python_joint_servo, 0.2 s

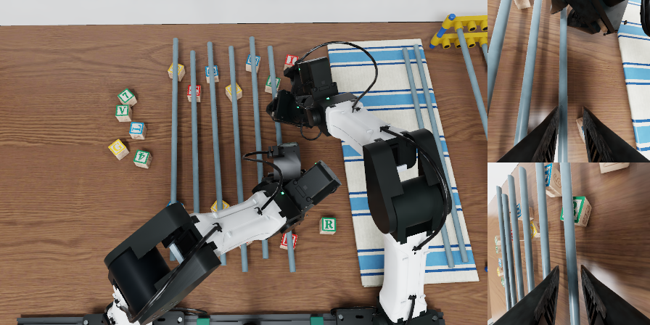R joints 17 127 82 -12 -22 28, 483 -47 41, 39 50 -78, 2 -85 -53, 31. L joints -56 112 66 -16 -26 -54, 308 -67 58, 59 -10 -80, 3 -99 15, 31. Camera 17 31 925, 35 0 -94, -1 -100 0
right.servo_j([0.296, 2.208, 1.432, -0.215, -0.392, 0.495])
right.gripper.move(0.031)
left.servo_j([-0.985, 1.950, 1.148, -0.283, -0.447, -0.938])
left.gripper.move(0.031)

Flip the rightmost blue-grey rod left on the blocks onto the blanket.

right.servo_j([0.299, 2.210, 1.429, -0.208, -0.370, 0.498])
left.servo_j([-0.967, 1.973, 1.144, -0.285, -0.442, -0.929])
